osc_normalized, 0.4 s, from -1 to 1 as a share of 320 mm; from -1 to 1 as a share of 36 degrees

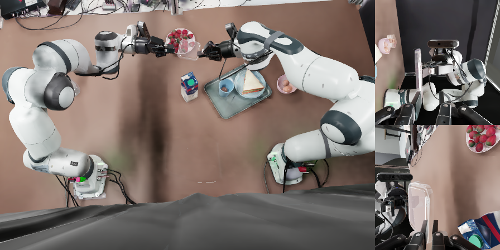R 458 -90 329, 19 84 -50, -12 -49 -87, 10. L 483 44 348, -24 -96 10, 2 10 99, 30. Camera -143 3 1304, 26 -1 -97, -6 -100 -1

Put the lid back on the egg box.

[-0.001, 0.000, 0.000, 0.000, 0.000, 0.000, 0.99, -0.002, -0.004, -0.002, 0.000, 0.000, 0.000, 0.33]
